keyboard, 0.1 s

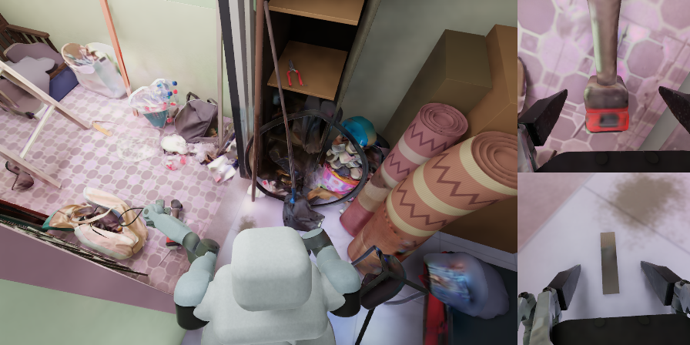R -109 1521 413, -19 82 54, 94 0 33, 75. L -520 1453 520, -1 99 14, 100 0 7, 101. Camera 1535, -1 85 52, 100 1 0

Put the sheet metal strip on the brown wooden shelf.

R> f2 s1
